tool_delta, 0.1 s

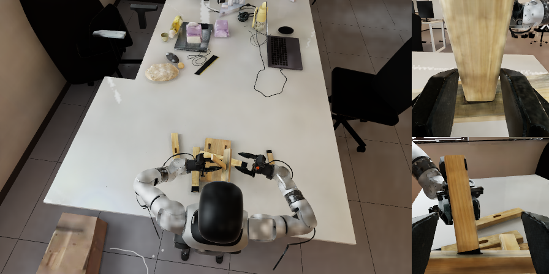R 158 850 402, -95 -6 30, 30 1 95, 56. L 81 889 402, 99 -13 -1, -1 -1 -100, 25. Camera 1057, 2 86 52, 100 -3 0

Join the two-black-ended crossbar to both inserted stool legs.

R500493512509499500501 L501502509496503500475
